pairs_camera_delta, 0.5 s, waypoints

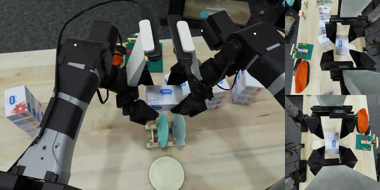R 76 9 610, -63 46 62, -13 -86 50, 60. L 31 7 602, 68 31 67, 11 86 -50, 80. Camera 768, 0 -49 -87

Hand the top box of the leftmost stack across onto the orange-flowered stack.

R: position x=+106 y=-32 z=+20 rotation rx=+0.2 ry=+16.6 rz=+25.9 grip=-17 | L: position x=-166 y=+20 z=-24 rotation rx=+0.8 ry=-14.4 rz=-29.2 grip=+1
